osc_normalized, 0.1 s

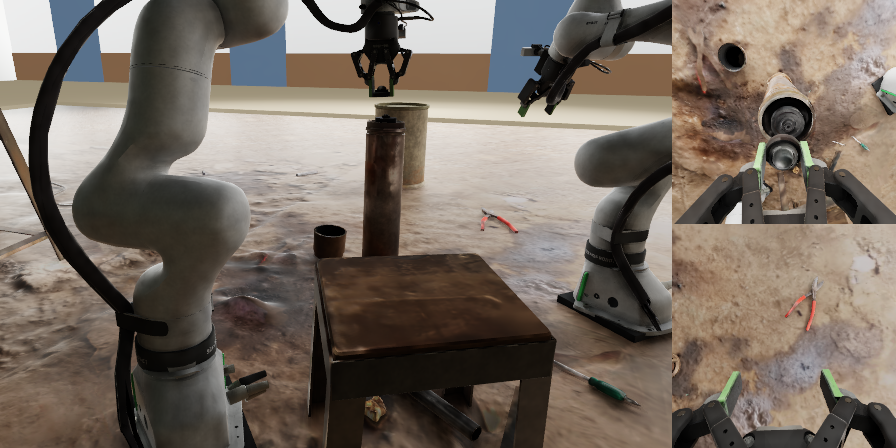R 349 -528 397, 49 0 -87, 2 -100 1, 91. L 343 -56 470, -3 -3 -100, -60 -80 4, 42. Camera -739 523 555, 87 -37 -32, -39 -92 0

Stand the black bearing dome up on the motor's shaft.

[0.000, 0.000, 0.000, 0.000, 0.000, 0.000, -1.00, -0.003, -0.008, -0.021, -0.003, -0.003, 0.001, 0.96]
